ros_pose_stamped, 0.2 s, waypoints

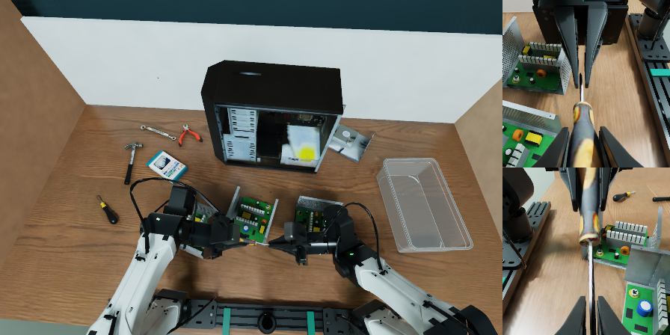R 176 2 158, -3 96 -27, 100 3 -1, 8. L 172 84 197, 3 -89 -46, -100 -3 0, 19. Camera 6 48 870, 50 3 -87, 6 -100 0
right_pose: {position: {x: 0.1758, y: 0.0018, z: 0.1585}, orientation: {x: -0.558, y: -0.567, z: -0.419, w: 0.438}}
right_gripper: {position: 0.0082}
left_pose: {position: {x: 0.1721, y: 0.0845, z: 0.1970}, orientation: {x: 0.613, y: -0.595, z: 0.373, w: 0.362}}
left_gripper: {position: 0.0193}

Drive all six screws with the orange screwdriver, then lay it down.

right_pose: {position: {x: 0.1761, y: 0.0018, z: 0.1636}, orientation: {x: -0.549, y: -0.571, z: -0.427, w: 0.436}}
right_gripper: {position: 0.0393}
left_pose: {position: {x: 0.1721, y: 0.0844, z: 0.1969}, orientation: {x: 0.613, y: -0.595, z: 0.373, w: 0.362}}
left_gripper: {position: 0.0000}
